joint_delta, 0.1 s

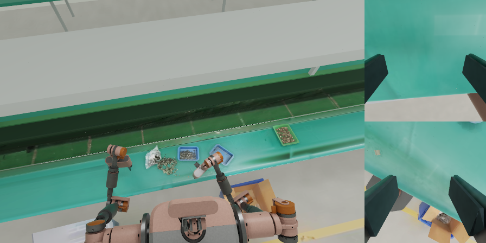R joints 123 -102 -113 -97 2 119 -11, 388 -102 65, 20 8 -98, 61 -79 6, 51. L joints -114 -85 104 -109 -13 132 -19, 446 409 87, -2 0 -100, -1 -100 0, 78. Camera -81 31 1386, 56 -3 -83, -9 -100 -2

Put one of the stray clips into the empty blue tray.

R561456489618505523492498
